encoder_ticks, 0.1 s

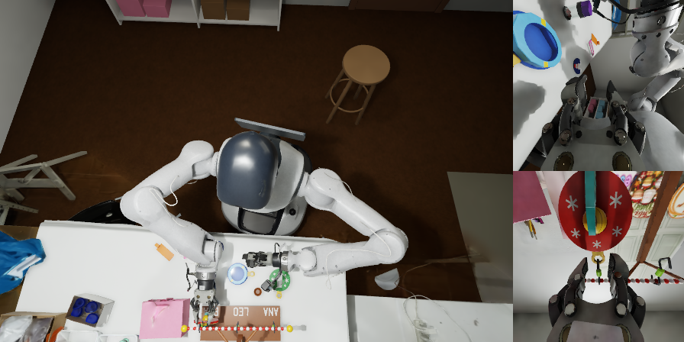R joints -135 72 127 -115 -106 -34 58, 556 -60 200, 97 22 -12, -22 97 4, 38. L joints -35 -31 58 -129 -66 -25 -7, 304 28 125, 18 -95 -25, -7 -27 96, 33. Camera 328 77 1340, -31 -8 -95, -25 97 0
510,2867,3493,734,838,1657,2705,38,1655,1694,2704,584,1298,1767,1966,33

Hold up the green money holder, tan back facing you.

519,2855,3494,701,846,1647,2725,39,1655,1694,2704,584,1298,1767,1966,34
